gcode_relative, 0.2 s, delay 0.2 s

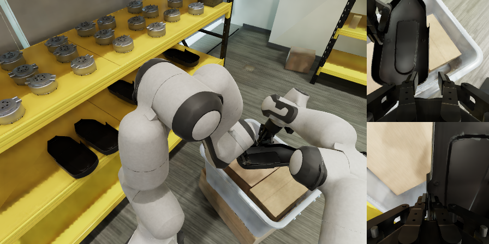R 635 109 33, -25 24 -94, -77 -64 4, 5. L 456 112 104, 31 -38 -87, -76 -65 1, 34. Camera -202 -15 959, 57 40 -72, 58 -82 -1

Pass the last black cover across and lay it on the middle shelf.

T1 G91 G1 X-0.5 Y-0.2 Z0.3 A0.0 B0.0 C0.0 S0.3
T2 G91 G1 X12.2 Y-14.4 Z-13.1 A-0.7 B-1.6 C-0.2 S34.1
